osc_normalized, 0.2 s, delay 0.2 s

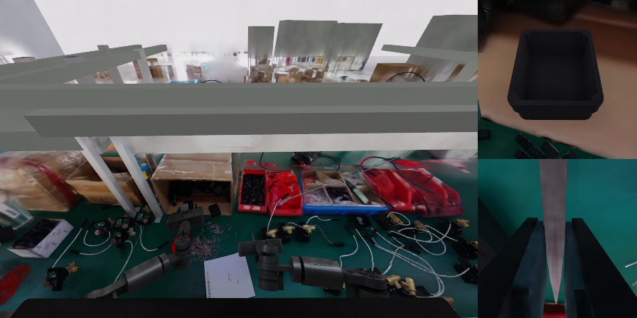R 382 -74 62, 42 4 -91, -9 100 0, 7. L 572 260 57, 84 23 -50, 27 -96 1, 74. Base. Camera 71 -2 787, 78 0 -62, 0 -100 0

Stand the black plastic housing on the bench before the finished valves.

[0.065, 0.027, 0.002, 0.000, 0.003, 0.111, 0.90, 0.025, 0.016, -0.031, 0.003, 0.003, 0.001, -0.80, 0.000, 0.000, 0.000]
